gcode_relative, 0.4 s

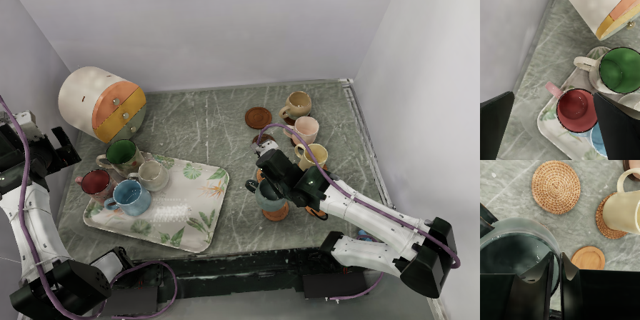R 212 -172 156, 64 9 -76, 43 -86 27, 6. L 283 455 258, 75 30 -59, 37 -93 0, 91. Camera -140 -40 909, 50 -2 -87, -7 -100 -2

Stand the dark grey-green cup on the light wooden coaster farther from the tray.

T1 G91 G1 X-3.4 Y-46.4 Z-3.1 A0.2 B0.1 C-3.6 S0.0
T2 G91 G1 X12.9 Y-23.0 Z-8.3 A0.4 B-0.5 C-3.1 S83.9
